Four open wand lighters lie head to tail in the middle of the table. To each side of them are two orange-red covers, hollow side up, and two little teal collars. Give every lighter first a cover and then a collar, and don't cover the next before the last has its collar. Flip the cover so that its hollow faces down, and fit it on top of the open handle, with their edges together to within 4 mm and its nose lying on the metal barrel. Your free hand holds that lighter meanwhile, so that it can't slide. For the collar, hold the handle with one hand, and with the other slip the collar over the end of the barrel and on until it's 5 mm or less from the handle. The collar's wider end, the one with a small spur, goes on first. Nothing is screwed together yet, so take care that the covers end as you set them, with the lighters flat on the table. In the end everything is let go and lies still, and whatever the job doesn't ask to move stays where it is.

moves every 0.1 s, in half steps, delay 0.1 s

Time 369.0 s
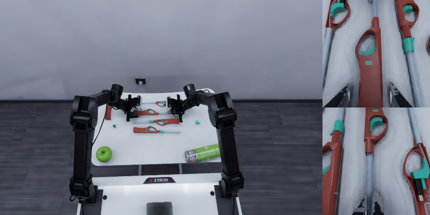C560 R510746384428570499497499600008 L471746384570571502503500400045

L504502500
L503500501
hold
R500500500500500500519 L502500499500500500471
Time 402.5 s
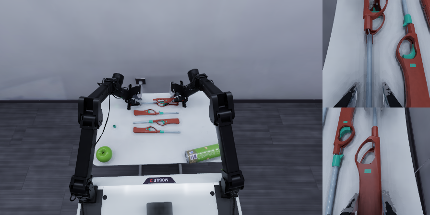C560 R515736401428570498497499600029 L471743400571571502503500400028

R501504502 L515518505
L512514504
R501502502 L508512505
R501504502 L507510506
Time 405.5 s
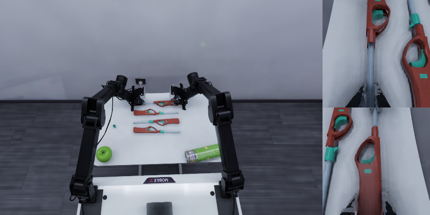C560 R515743401428570498496499600029 L475747401571571503504500400008

R498504501
hold
hold
hold
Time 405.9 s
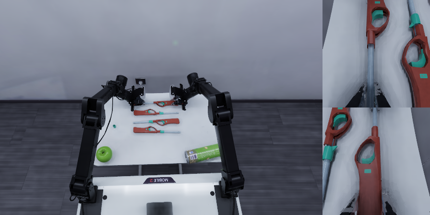C560 R515743401428570498496499600029 L475747401571571503504500400008

R500500500500500500517
R500500500500500500517
R500500500500500500513
hold
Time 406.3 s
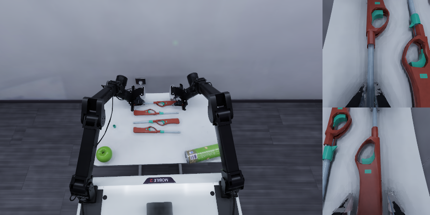C560 R515743401428570498496499600044 L475747401571571503504500400008

hold
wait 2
R496506500
R494512500
R496510500
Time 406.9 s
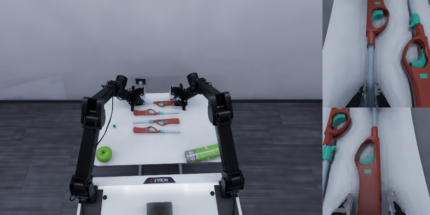C560 R514744401428570498496498600045 L475747401571571503504500400008

R496508500
R496506501
R496504501
hold
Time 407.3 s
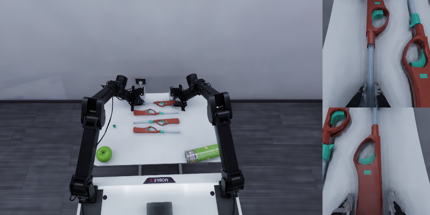C560 R514746401428570498496498600045 L475747401571571503504500400008

hold
hold
R499498503499500498471 L500500500500500500519
R498500501499500498471 L500500500500500500519
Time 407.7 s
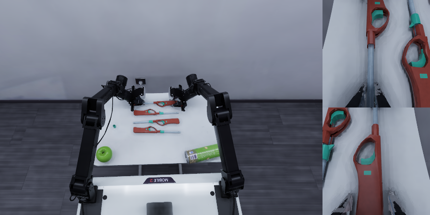C560 R514746401428570498496498600040 L474747401571571503504500400011

R499500498499500498482 L502498499500500500513
R501502497500500500487 L504498499
R501502497500500500487 L506498498
R501502497499500498487 L506498498
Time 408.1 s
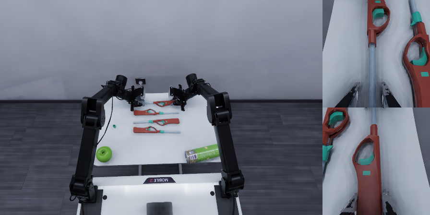C560 R514746401428570498496498600030 L474747401570571504505501400026

L504498499
L496476500
L487454499
L468450482499488498500
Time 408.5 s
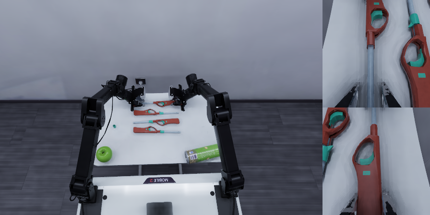C560 R513746401428570498496498600030 L474744400570571503504500400026

L453458464499478498500
L457474469502478499500
L455484472504474500500
L455492463504470500500
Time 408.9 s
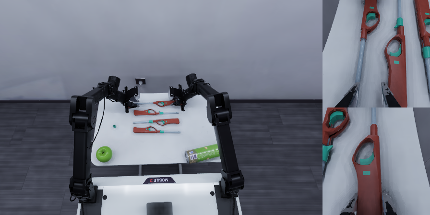C560 R513746401429570499496498600030 L467738393569571510515499401026

L455496463502470499500
R502502499 L452494469504468499500
R502504499501500502490 L449494461504466500500
L453494464503468501500
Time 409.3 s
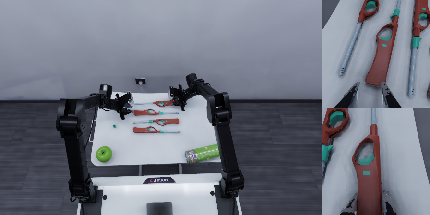C560 R514746401429570498496498600030 L458737384566572522533499406026

L452494467503468501500
R501504502 L449494461502468499500
R501504502 L452496462502470499500
L450496463504468500500
